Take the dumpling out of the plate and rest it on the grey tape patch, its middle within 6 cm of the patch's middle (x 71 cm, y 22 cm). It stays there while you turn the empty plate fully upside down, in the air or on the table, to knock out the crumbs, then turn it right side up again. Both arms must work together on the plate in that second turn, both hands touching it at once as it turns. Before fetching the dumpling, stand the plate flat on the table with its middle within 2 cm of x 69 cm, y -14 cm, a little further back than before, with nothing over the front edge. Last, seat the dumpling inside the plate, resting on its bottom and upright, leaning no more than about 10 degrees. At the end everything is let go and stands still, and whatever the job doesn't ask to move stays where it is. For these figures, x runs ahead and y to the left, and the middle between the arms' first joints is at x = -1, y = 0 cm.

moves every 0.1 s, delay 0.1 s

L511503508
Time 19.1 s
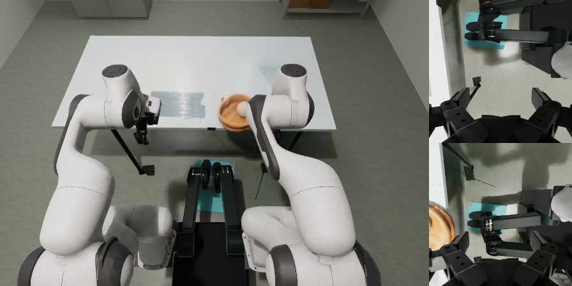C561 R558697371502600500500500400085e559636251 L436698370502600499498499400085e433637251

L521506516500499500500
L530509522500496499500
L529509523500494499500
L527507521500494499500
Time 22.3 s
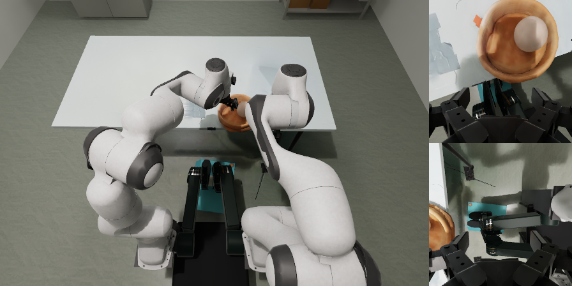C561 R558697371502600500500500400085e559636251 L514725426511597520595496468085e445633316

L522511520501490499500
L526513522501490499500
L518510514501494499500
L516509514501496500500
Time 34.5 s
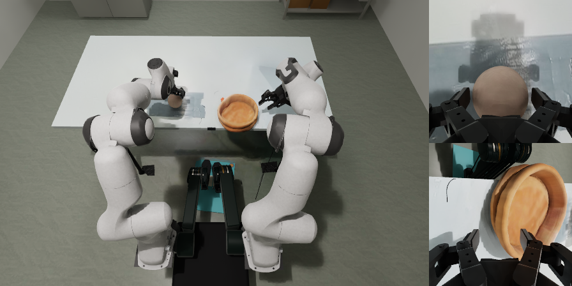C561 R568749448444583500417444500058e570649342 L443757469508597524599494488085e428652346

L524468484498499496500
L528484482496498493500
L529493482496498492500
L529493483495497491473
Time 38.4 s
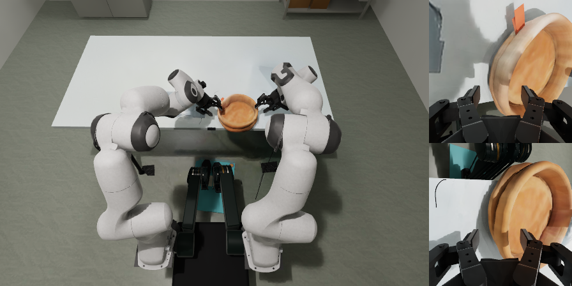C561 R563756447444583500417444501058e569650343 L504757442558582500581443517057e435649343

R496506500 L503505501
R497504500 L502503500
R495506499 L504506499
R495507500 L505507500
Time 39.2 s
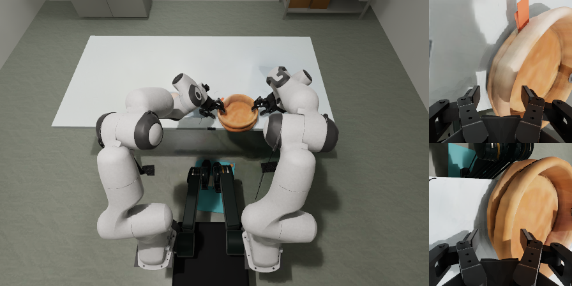C561 R559761447444583500417444501058e569652345 L508762442558582500581443517057e436652346

R499502500500500500460 L501501501500500501460
R500500500500500500460 L500499500500500501460
R500500500500500500460 L499499500500500501460
R500500500500500500465 L499500499500500501464
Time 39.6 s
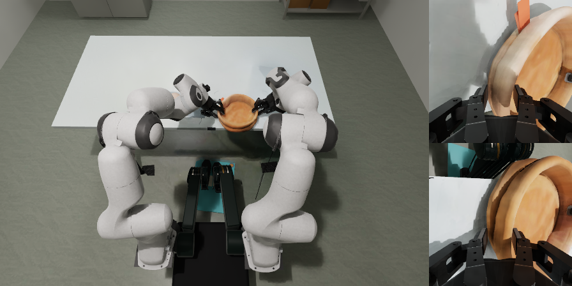C561 R559762447444583500417444501032e568652345 L508763442557582500581444517033e436652347

R499500500500500500471 L500499499499500500471
R499500500500500500472 L500499499499500500472
R499500500500500500472 L500499500500500500473
L500499500500500500473
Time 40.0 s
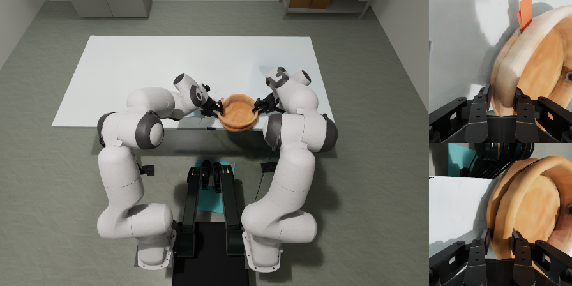C561 R559762447444583500417444500028e568652345 L508763442557582500581444517027e437652347

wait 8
R498494500 L499494500
R497488500 L498488500
R491479500501500500490 L492478500501500500490
R488474499502500500490 L489474499502500499490
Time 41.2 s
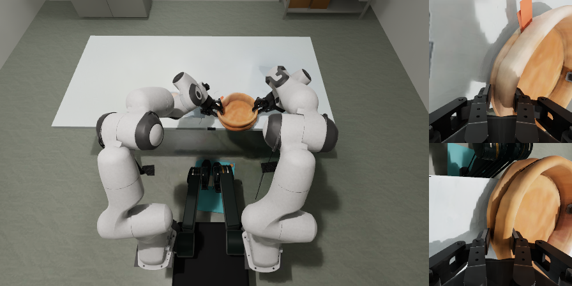C561 R558759447444583500417444500028e568650344 L507759442556583500582445517026e436650345

R477467499508500500490 L478468500508500499490
R471462500514500500490 L471464501514500499490
R467463499518501500490 L468466500518500500490
R470468497519500500490 L471471499519500500490
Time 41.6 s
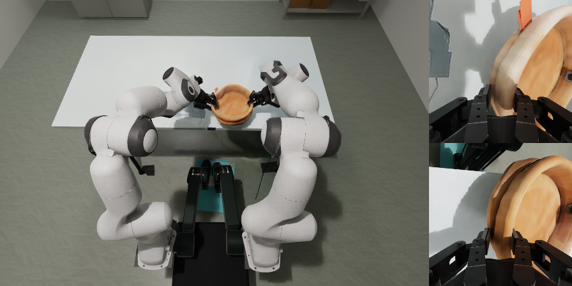C561 R548744449444582512417444492028e564643335 L497746444557582512581442508026e434643335

R475475499519500500490 L476477501519500500490
R477476499519500501490 L478479501519500499490
R478476500520500501490 L479479502520500499490
R480477499520500500490 L481480502520500499490
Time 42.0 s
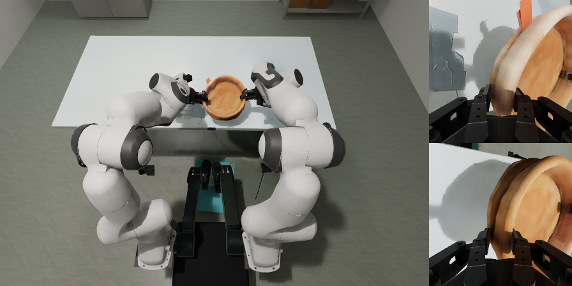C561 R538732449444575535417449477028e560635322 L487735445556575534581443492026e434635323

R482479499519500500490 L483481502519500499490
R483479499519500500490 L484480503519500500490
R484479499520499501490 L485480503520500500490
R484480499520499500490 L486480502520500499490
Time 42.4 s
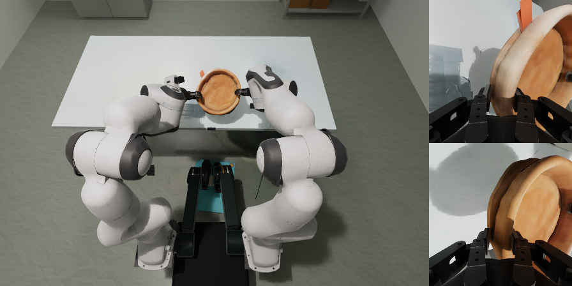C561 R531723450444563555417457465028e558632314 L479727446557563554581447476026e436632316

R486480499520499500490 L487481503520500499490
R486480499520500500490 L487481504520501499490
R488481499520499500490 L489480503520501499490
R488481498520499500490 L490481502520500499490
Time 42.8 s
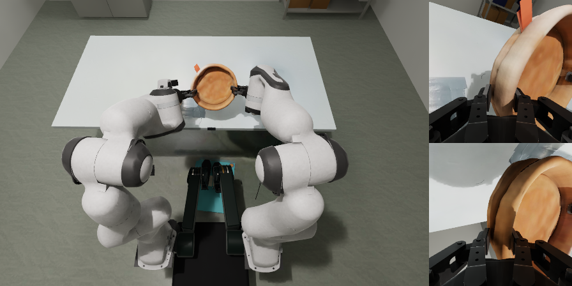C561 R525714450445545570417469454027e556630309 L474719447557545569581456462026e437631310

R490481499521499500490 L491480502520500499490
R491482498521499500490 L492480503520501499490
R492483498520499499490 L493481502520501499490
R493482498520499499490 L494481502520500499490
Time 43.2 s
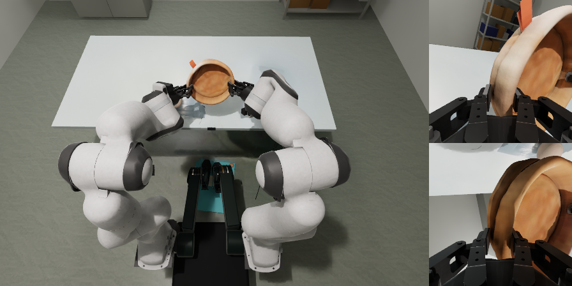C561 R521705450445523580417483447027e556629305 L470711449557524579581468451026e437630307

R494483497520499499490 L495481501520500499490
R494484497520499500490 L496481501520501500490
R495485497520499499490 L496482501520501500490
R495485498520500499490 L497482502520501500490
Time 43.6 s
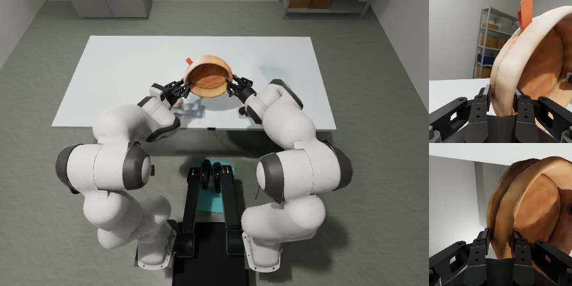C561 R519697450444499583417499444027e557629304 L468703450556500583581484444026e436630307

R496486498519499499490 L498483502519501499490
R496486498519499499490 L498483502519501499490
R497486498520499499490 L499483501519501500490
R497487498520499499490 L499483501520501500490
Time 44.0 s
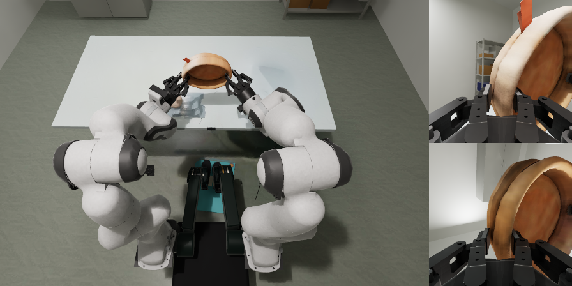C561 R518689449445476580417515447027e557630307 L467695451556476579581500442026e432631312

R498488498520499499490 L499484501519501500490
R498488498519499499490 L500484501519502500490
R499489498519499499490 L501484501519502500490
R499488499520499499490 L501483501519501500490
